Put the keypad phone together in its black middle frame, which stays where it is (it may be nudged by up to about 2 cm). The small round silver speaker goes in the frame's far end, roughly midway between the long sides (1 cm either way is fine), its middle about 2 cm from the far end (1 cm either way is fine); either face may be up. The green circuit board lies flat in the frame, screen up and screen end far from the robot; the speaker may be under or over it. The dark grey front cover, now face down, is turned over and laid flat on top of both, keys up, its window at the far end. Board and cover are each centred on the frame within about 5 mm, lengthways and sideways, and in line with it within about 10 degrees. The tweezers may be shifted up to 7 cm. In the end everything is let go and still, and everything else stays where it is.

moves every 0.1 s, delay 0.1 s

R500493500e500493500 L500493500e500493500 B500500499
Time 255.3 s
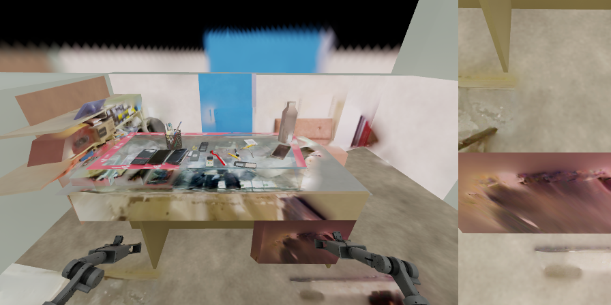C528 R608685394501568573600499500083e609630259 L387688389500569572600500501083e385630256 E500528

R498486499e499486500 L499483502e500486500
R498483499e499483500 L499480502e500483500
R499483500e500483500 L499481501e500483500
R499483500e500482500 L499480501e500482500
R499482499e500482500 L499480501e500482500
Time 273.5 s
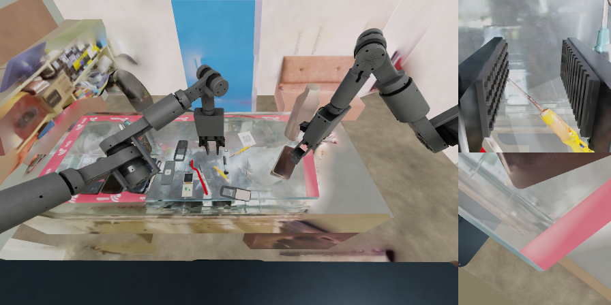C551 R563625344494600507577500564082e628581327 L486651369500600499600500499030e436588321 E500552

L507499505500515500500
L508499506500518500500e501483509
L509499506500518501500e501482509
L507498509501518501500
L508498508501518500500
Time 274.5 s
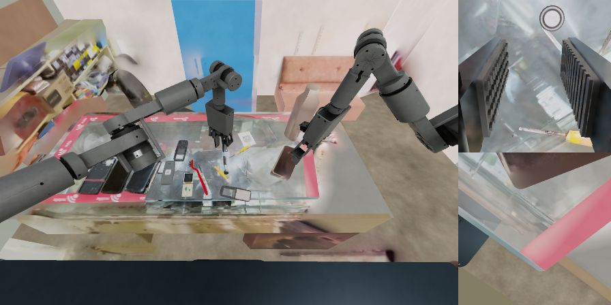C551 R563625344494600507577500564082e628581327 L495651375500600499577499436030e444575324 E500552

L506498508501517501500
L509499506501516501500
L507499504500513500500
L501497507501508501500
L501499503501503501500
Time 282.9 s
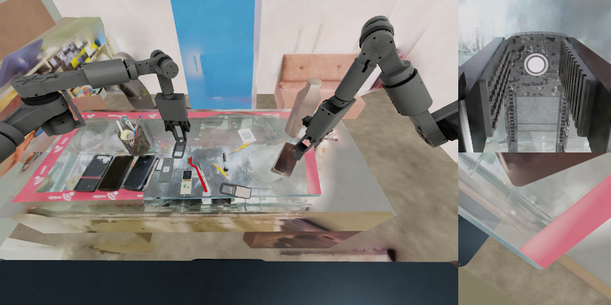C551 R562622343495600507577500563082e625580328 L449649387499600499600501496028e396562338 E500552

L504473484500499500522
L509483470501498499516
L512495456501498499500
L512500449500498500500
L513500446499497500500e494517495
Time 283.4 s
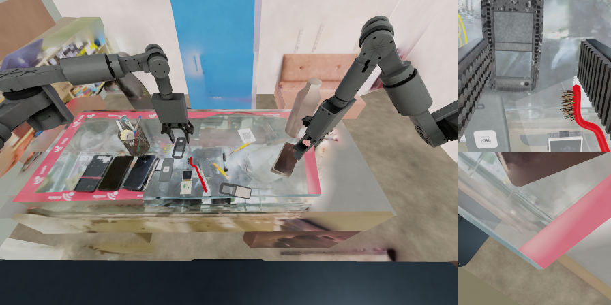C551 R562622343495600507577500563082e625580328 L454641370500600500600500500049e390560337 E500552

L513500449499497500500e499519495
L514501450500497500500
L511507462
L507515473500500500500
L504516484
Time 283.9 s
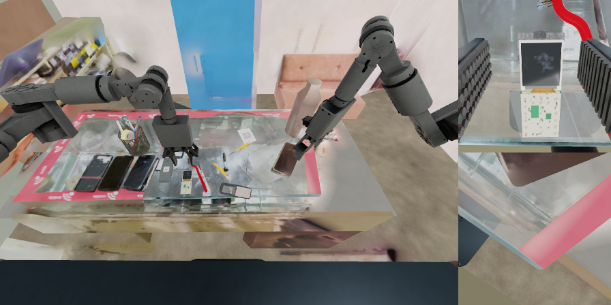C551 R562622343495600507577500563082e625580328 L460643346500600500600500505049e389567336 E500552

L501515492
L500508496
L500502499
hold
hold
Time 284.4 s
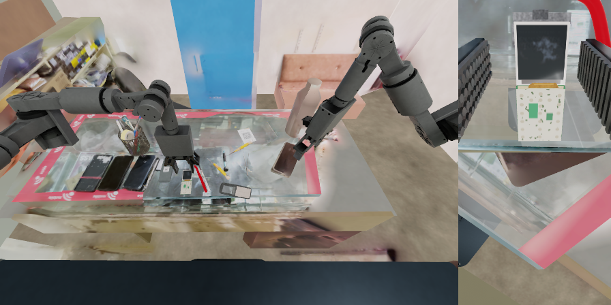C551 R562622343495600507577500563082e625580328 L461648343499600500600501505049e390571335 E500552

hold
L500501499
L501503499
L501504499
L501503498
L501502499
L501503500
L501504499
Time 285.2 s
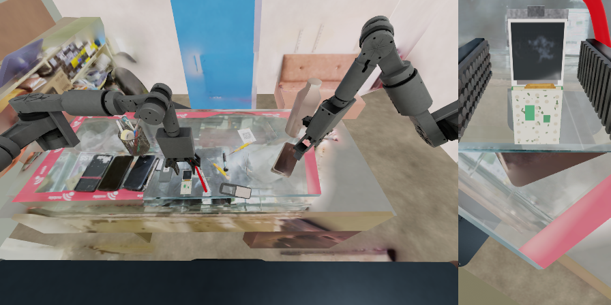C551 R562622343495600507577500563082e625580328 L461650342499600500600501505049e390572334 E500552

L500504499
L500504499
L500503500
L500503500
L500503500
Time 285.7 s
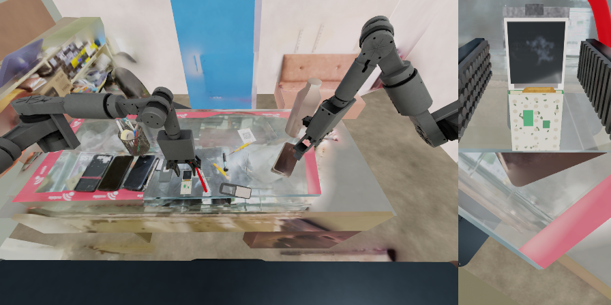C551 R562622343495600507577500563082e625580328 L462652342499600500600501505049e390573334 E500552

L500503500
L500504500
L500503500
L500502500
L500503500
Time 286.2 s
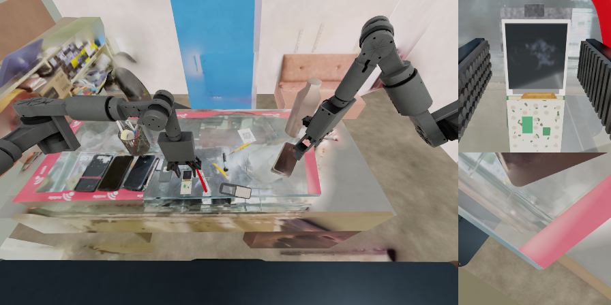C551 R562622343495600507577500563082e625580328 L462654342499600500600501505049e390574333 E500552

L500503500
L500500500
hold
hold
hold
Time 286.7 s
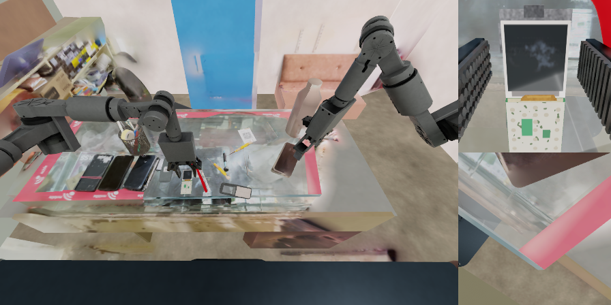C551 R562622343495600507577500563082e625580328 L462654342500600500600500505049e390574333 E500552

hold
L500499500
L500499500500500500481
L500500500500500500481
L500499500500500500487
L500500500
hold
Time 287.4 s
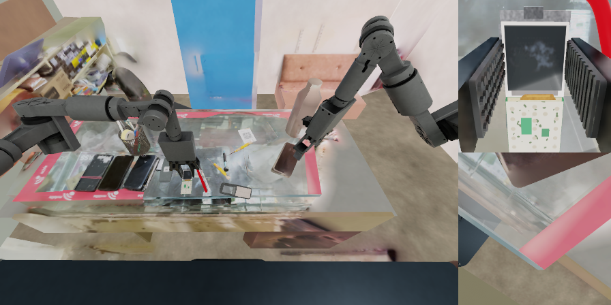C551 R562622343495600507577500563082e625580328 L462654342500600500600500505034e390574334 E500552

hold
L499500499500500500507
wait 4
L499492501
L499483502
L498473508
L497466514
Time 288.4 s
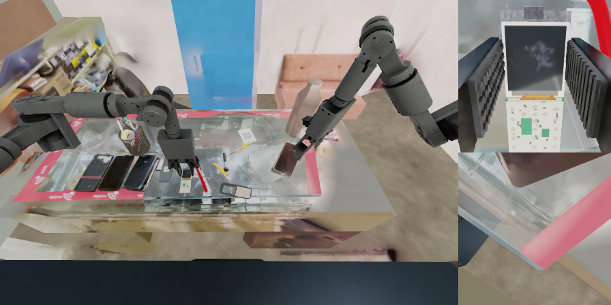C551 R562622343495600507577500563082e625580328 L462650343499600499600501505034e390572334 E500552

L492477528500502500500
L489489540500503500500
L485495548501502500500
L484498552501503500500e501499500
L484499550500503500500e506500501
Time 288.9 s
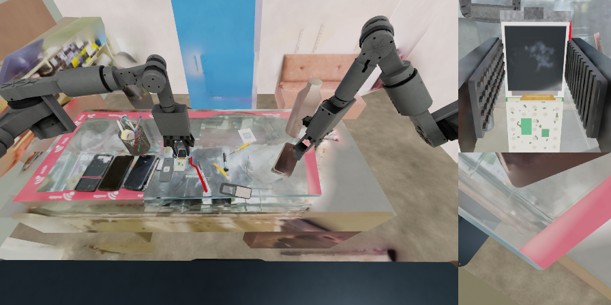C551 R562622343495600507577500563082e625580328 L456641362499600500600501500034e389564336 E500552

L486500546499503499500
L489508535
L492515526500501500500
L496518514
L498517506
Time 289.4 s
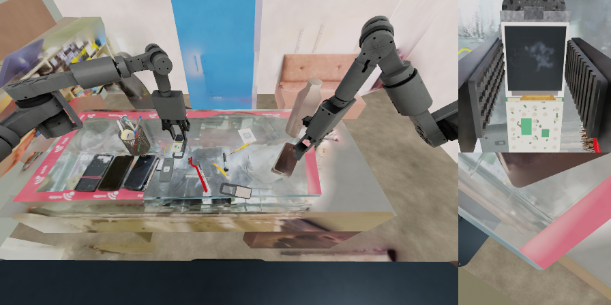C551 R562622343495600507577500563082e625580328 L450645382500600500600500495034e393564337 E500552

L499514501
L499511499
L500506500
hold
hold
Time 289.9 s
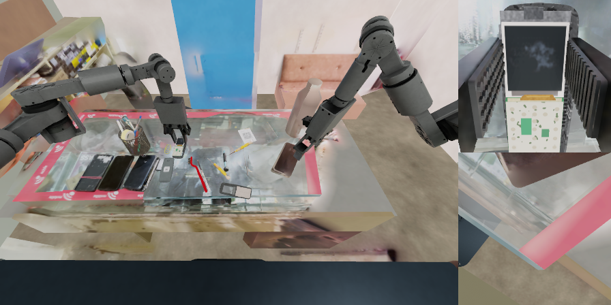C551 R562622343495600507577500563082e625580328 L449651383500600499600500495034e394567336 E500552

hold
L500499500500500500514
L500499500500500500513
L500500500500500500511
hold
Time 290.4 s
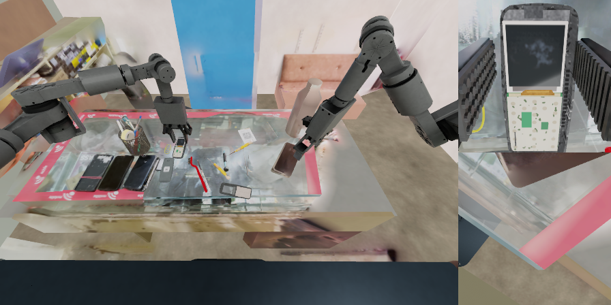C551 R562622343495600507577500563082e625580328 L449651383500600499600500495045e394567336 E500552

hold
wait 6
R491503497500497500477 L501490499
R482506494500493500477 L502481498
R468511489499488499484 L505469496500499493500
R457516485499484498500 L507461492500499485500
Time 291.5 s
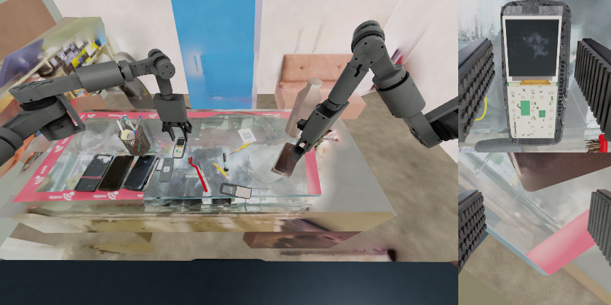C551 R557624341495600506572500569055e620581329 L451646382502600499600498494046e392566336 E500552

R452517482499482498505 L509466484500499479516
R450517481498481498500 L511473476500499475516
R449517482498481498500 L508483477499499474512
R449518482499481498500 L507489480499498474500e453535466
R450517481499481499500 L506491480498498473500e459539462
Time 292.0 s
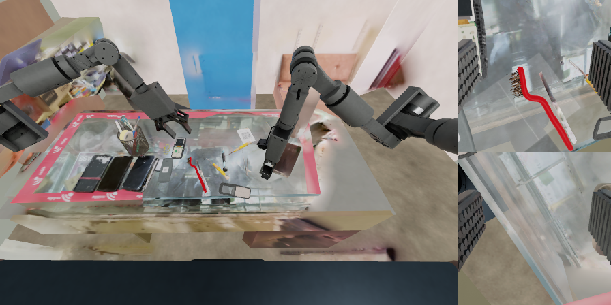C550 R530631336497600502545499589057e597581333 L456627375545590499589455495061e365568331 E500552

R451517481498482499500 L507490479498499473500
R462520486499488498500 L506490480498498474500
R474523490500493499500 L507491479498498474500
R485520493499496500500 L507492479498499474500
R493516496 L507491479498499473500
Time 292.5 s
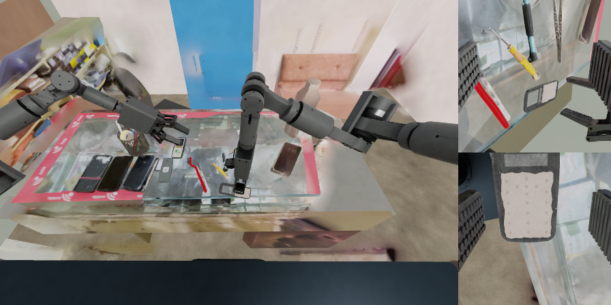C550 R510642329499600500522500598057e579582330 L461621364583556498556417497061e349587309 E500552

R498508498 L507490481498498473500e508546455
L508490480498498474500e517545458
L508491483498499478500
L506493486498499481500
L504494491498499486500
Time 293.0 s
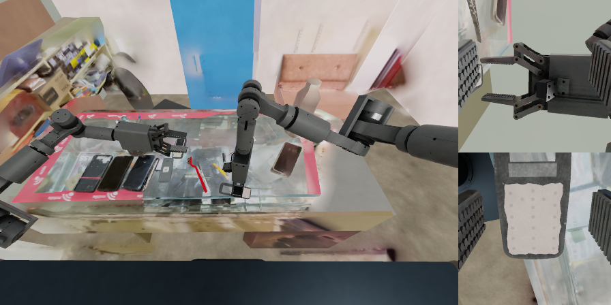C551 R510648325499600500521500598057e580587326 L467618351599512499512401499061e355611286 E500552

L502497494498499491500
Re501494503 L501498498500500496500
Re501494503 L501500499
hold
hold
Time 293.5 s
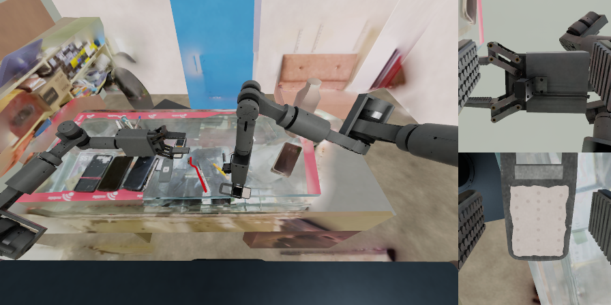C551 R510648324499600500521501598057e580587327 L468617349600500500500400500061e360616281 E500552

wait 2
R500501500
R501503500
R501504500
R501504500
R501502500
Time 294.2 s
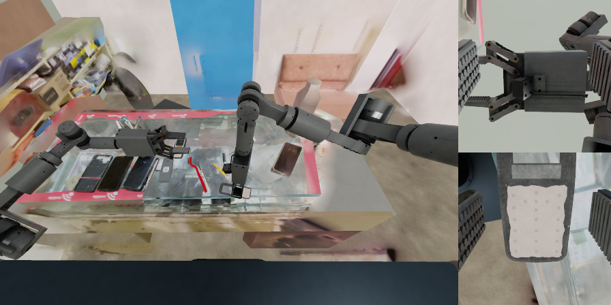C551 R510649325499600500521501598057e580587327 L468617349600500500500400500061e360616281 E500552

R501502500
R501504500
R501504500
R501503500
R500503500
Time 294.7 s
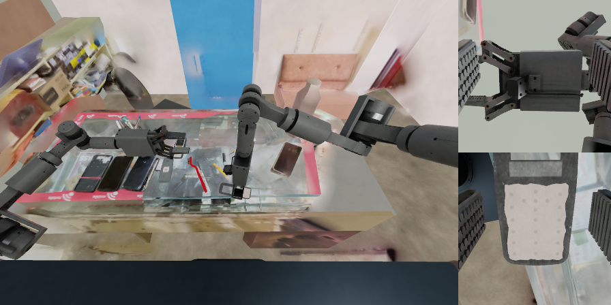C551 R510651325499600500521501598057e581587326 L468617349600500500500400500061e360616281 E500552

R500503500
R500503499e501496502
R500504500e501496502
R501504501
R500502500
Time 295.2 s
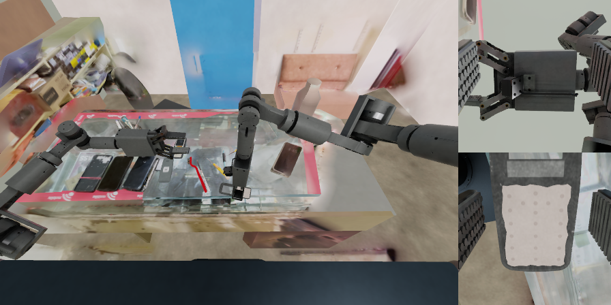C551 R511653325499600500521501598057e582587326 L468617349600500500500400500061e360616281 E500552

R500502500
R500504500
R500504500
R500503500
R500503499
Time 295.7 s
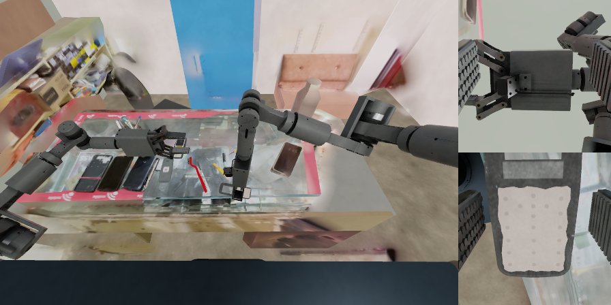C551 R511654325499600500521501598057e582588326 L468617349600500500500400500061e360616281 E500552

R500503499
R500504500
R500500500
R500500500
R500501500
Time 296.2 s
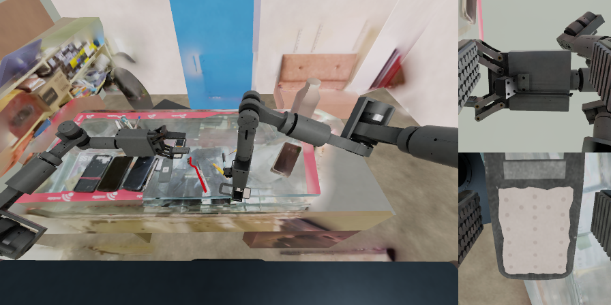C550 R509652328499600500522501598059e581585329 L467613352600500499500400500061e358613285 E500552

R500499500
R501499500
R501499499
R500498499
R500497500
R500498500500501500482
R500500500500501500482
R499500500500500500489
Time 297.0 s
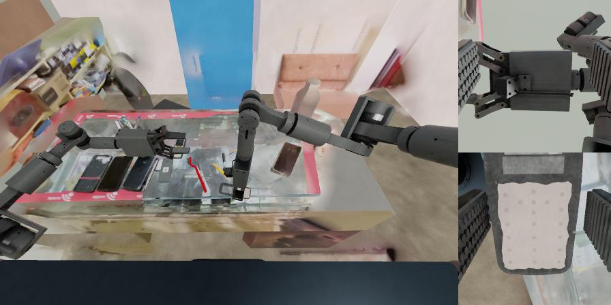C550 R510651328499600500522500598048e581584329 L467613352600500499500400500061e358613285 E500552

hold
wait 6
R500489500500500500495
R500478500500500500508
R496469502495505507500
R493465503490510513500
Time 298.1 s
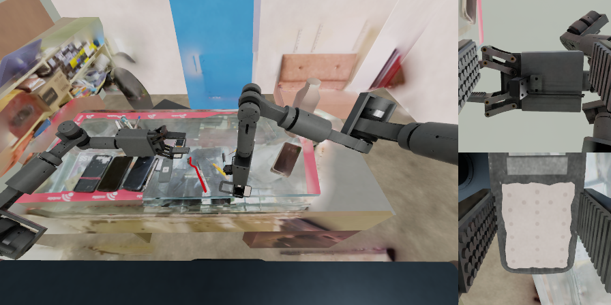C550 R509645327497600498523503597043e581583330 L467613352600500499500400500061e358613285 E500552

R487471507488514516500
R480477509486515518500
R482483509485515518500
R484488508484516519500
R485489507484516519500
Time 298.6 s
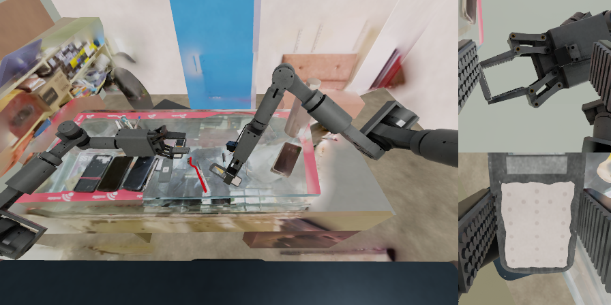C550 R499630331462590479540537584043e592589328 L467613352600500499500400500061e358613285 E500552

R486490507484515518500
R484489507484515519500
R484489507484516519500
R485490507484516519500
R485490506484516519500
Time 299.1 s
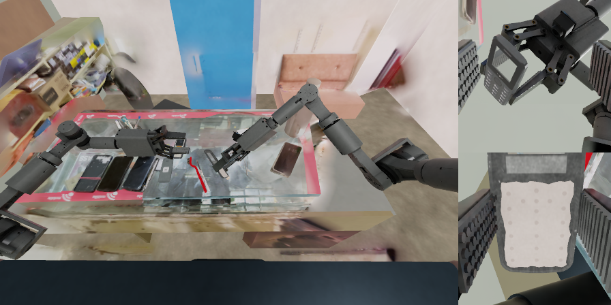C550 R490623335425561473540574554043e600605314 L467613352600500499500400500061e358613285 E500552

R485490506484515518500
R484489506484515519500e488530456
R484489506484515519500e484528452
R484489506484515519500
R486490506486513516500
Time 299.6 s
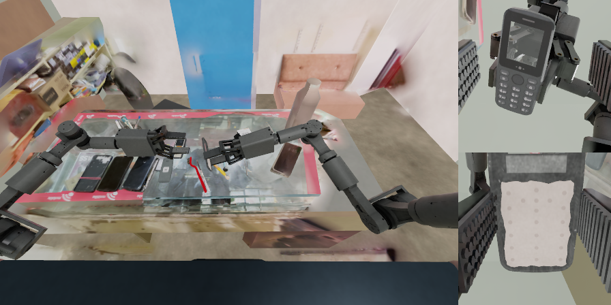C550 R481616340403522486519596519043e597621293 L467613352600500499500400500061e358613285 E500552

R488492504488511514500
R492493503492508510500e500507478
R495496501494505507500e509503489
R498500500497502503500
hold
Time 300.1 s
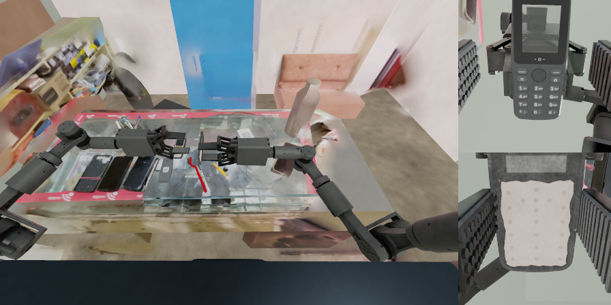C550 R477612343400500501500600501043e592626279 L467613352600500499500400500061e358613285 E500552

hold
hold
L508500500
L517500499
L523500498501499500500
L525500497
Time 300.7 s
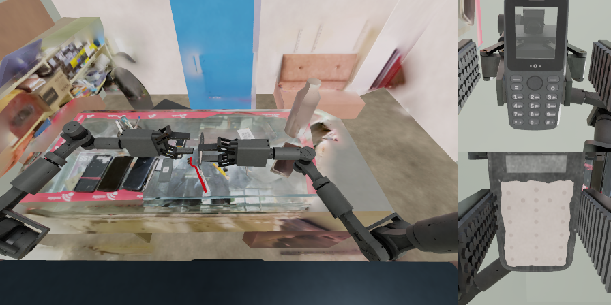C550 R477613342400500501500600500043e593626278 L471613352600500500500400500061e360614286 E500552

L519499497
L514499499
L507500500500500500480
L501500500500500500480
L500500500500500500486
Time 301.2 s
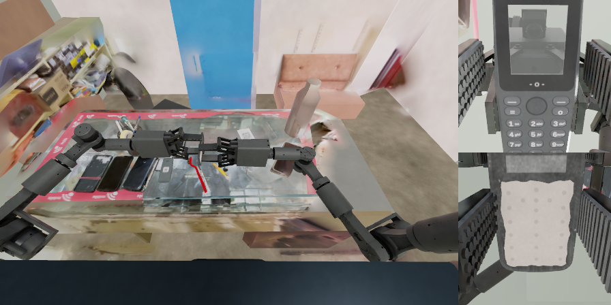C550 R477613342400500501500600500043e593626278 L479613351600500500500400500050e364615286 E500552

hold
hold
hold
L500499500500500500507
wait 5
R500500500500500500517
R500500500500500500517
R500500500500500500513
hold
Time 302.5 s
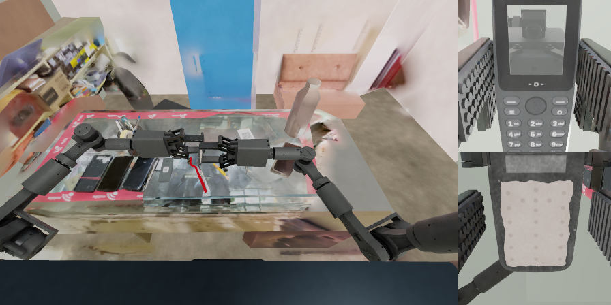C550 R477613343400500501500600500058e593627278 L479613352600500500500400500044e364615286 E500552

hold
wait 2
R511499500 L491501501500500502500
R522499499 L482501501500500504500
R538499497 L480504508501500511500
R551498494e545500491 L482508514501501518500
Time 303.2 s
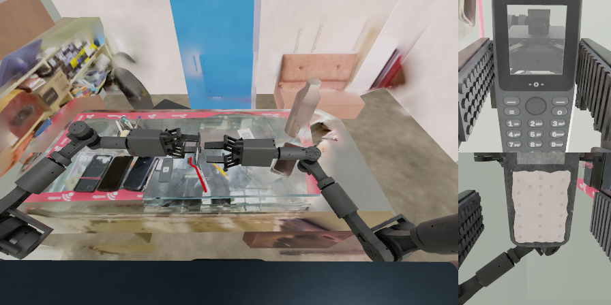C550 R483612342400499500499600501059e597627277 L475614352600506500506400500044e360612288 E500552

R549498494e544499490 L483508518501501523500
R544499493 L485509520502501527500
R531499496 L485509520502502528500
R520500497 L485509521502502527500e501460543
R510499498 L485508522503501527500e511462542
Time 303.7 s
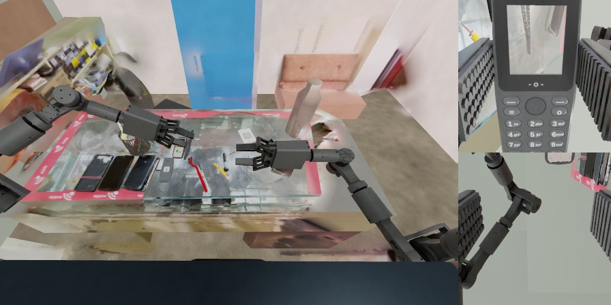C551 R506614335400500500500600501059e616630270 L467624359586551499551414499044e352595303 E500552

R503500500 L486506521502501527500
L486507521502502528500
L486506522502502527500
L487506522502502527500
L488506521501501527500
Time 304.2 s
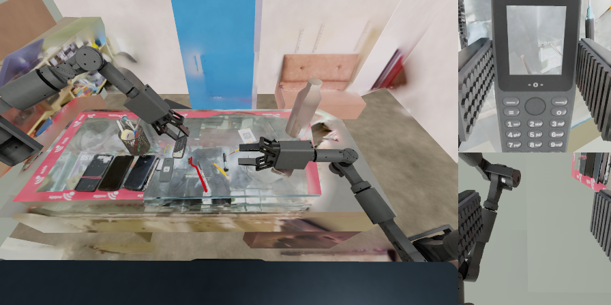C551 R508613335400500500500600501059e617630269 L457629369548588498588452496044e364575324 E500552

L488507521501501525500
L487508521502502524500
L490516516501501521500
L495523511501501517500e543503507
L498525504500501509500e524512500
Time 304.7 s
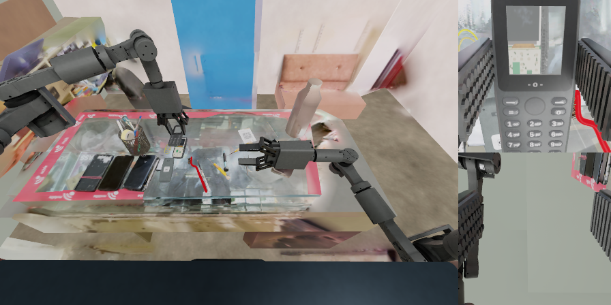C551 R508613335400500500500600501059e617630269 L450636380505600500600495495044e387564336 E500552

L503524499
L500519499
L499514499
L500507500
hold
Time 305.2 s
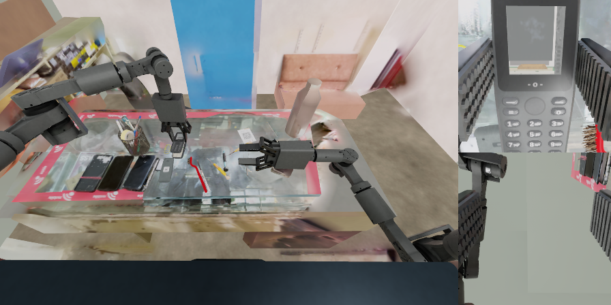C551 R508613335400500500500600501059e617630269 L450646380500600499600500494044e393569336 E500552

hold
hold
L499506500
L499512500
L499512499
L500510499
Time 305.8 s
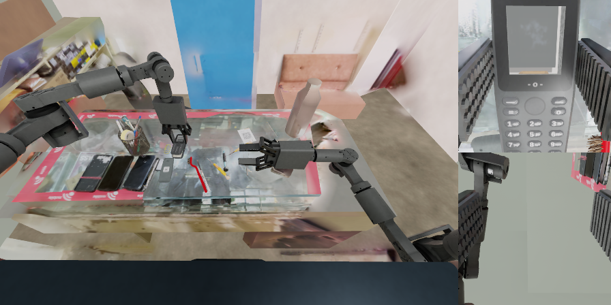C551 R508613335400500500500600501059e617630269 L449650380500600499600500494044e393570335 E500552

L500505500
hold
hold
hold
L500500500500500500515
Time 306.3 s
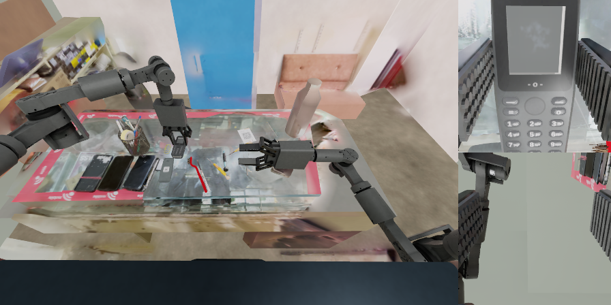C551 R508613335400500500500600501059e617630269 L449652380500600499600500494044e393571335 E500552

L500500500500500500515
L500500500500500500512
hold
hold
hold
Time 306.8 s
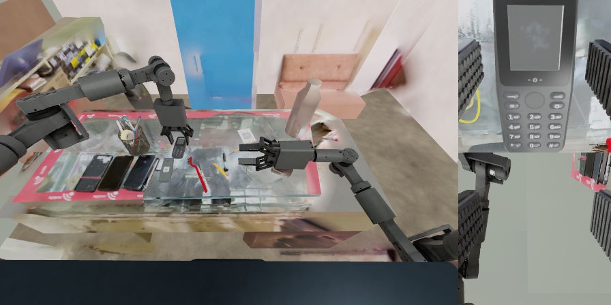C551 R508613335400500500500600501059e617630269 L449652380500600499600500494058e393571335 E500552

hold
L500492500
L500484500501500500500
L501473503506500499500
L501464505511500499500
L500465505511500499500
L500469505510501499500
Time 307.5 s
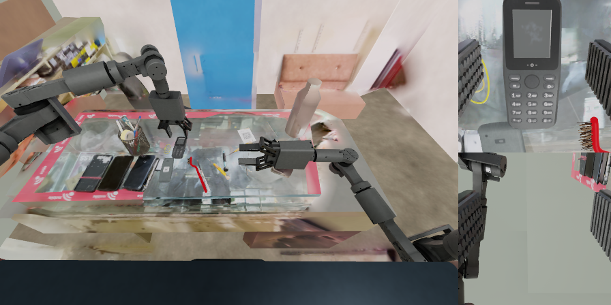C551 R508613335400500500500600501059e617630269 L450640381500600509600500494058e389568335 E500552

L500478504508500500500
L500485503505500500500e496500499
L500493501e499503499
L501498500
hold
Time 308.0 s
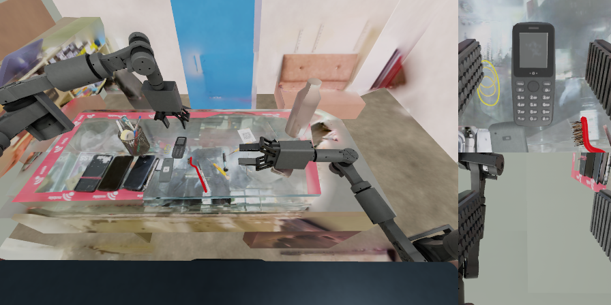C551 R508613335400500500500600501059e617630269 L450630383501598520600500494058e385565335 E500552

hold
hold
hold
hold
hold
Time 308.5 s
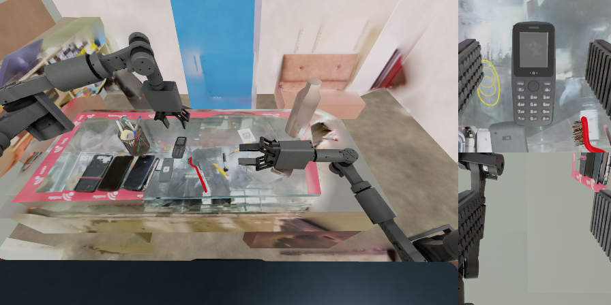C551 R508613335400500500500600501059e617630269 L449630383501598520600500494058e385565335 E500552

hold
hold
hold
hold
hold
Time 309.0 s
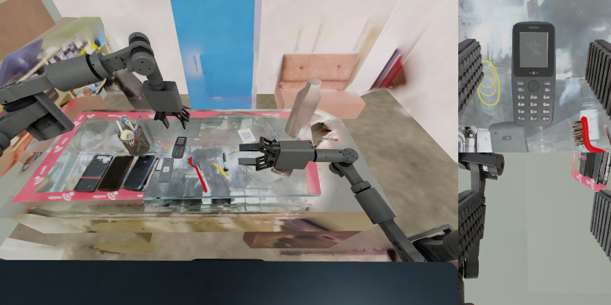C551 R508613335400500500500600501059e617630269 L449630383501598520600500494058e385565335 E500552

hold
hold
hold
hold
hold
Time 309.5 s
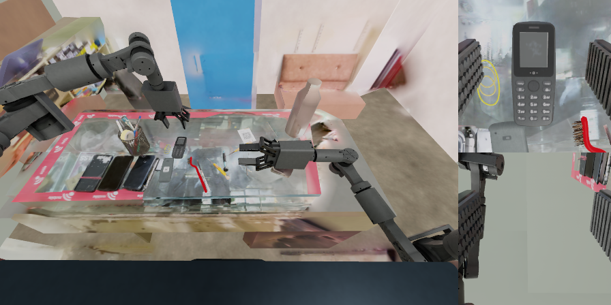C551 R508613335400500500500600501059e617630269 L449630383501598520600500494058e385565335 E500552

done
